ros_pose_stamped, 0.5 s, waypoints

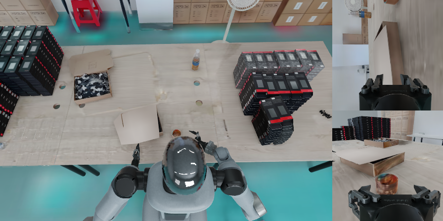R 386 -80 66, 58 76 -30, 79 -61 0, 102. L 310 255 70, 94 -9 -32, -32 3 -95, 43. Camera -149 49 1437, 48 0 -88, -1 -100 -1
right_pose: {position: {x: 0.3860, y: -0.0799, z: 0.0660}, orientation: {x: -0.723, y: -0.357, z: -0.530, w: 0.261}}
right_gripper: {position: 0.1018}
left_pose: {position: {x: 0.3097, y: 0.2550, z: 0.0698}, orientation: {x: -0.549, y: 0.598, z: -0.432, w: 0.393}}
left_gripper: {position: 0.0426}

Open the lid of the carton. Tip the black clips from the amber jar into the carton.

right_pose: {position: {x: 0.3919, y: -0.0626, z: 0.0520}, orientation: {x: -0.719, y: -0.367, z: -0.526, w: 0.267}}
left_pose: {position: {x: 0.3241, y: 0.2648, z: 0.0604}, orientation: {x: -0.528, y: 0.614, z: -0.447, w: 0.380}}
left_gripper: {position: 0.0421}
